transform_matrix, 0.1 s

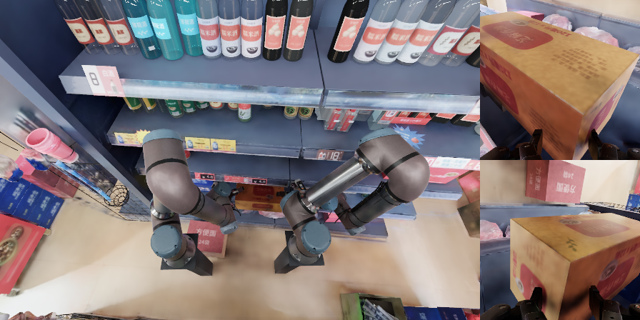R 293 -236 -394, 44 58 -68, -1 76 64, 55. L 332 11 -390, 55 -56 -61, 3 75 -66, 54. Camera -196 -11 729, 55 1 -83, -2 -100 -2
right matrix: -0.898 -0.009 0.440 0.293 0.278 0.764 0.582 -0.236 -0.341 0.645 -0.684 -0.394; gripper: 0.055
left matrix: -0.832 0.028 0.555 0.332 -0.350 0.749 -0.562 0.011 -0.432 -0.662 -0.613 -0.390; gripper: 0.054

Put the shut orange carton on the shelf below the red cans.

right matrix: -0.878 -0.004 0.479 0.288 0.321 0.738 0.593 -0.253 -0.357 0.675 -0.646 -0.396; gripper: 0.054
left matrix: -0.824 0.031 0.566 0.330 -0.364 0.736 -0.571 -0.018 -0.434 -0.676 -0.595 -0.392
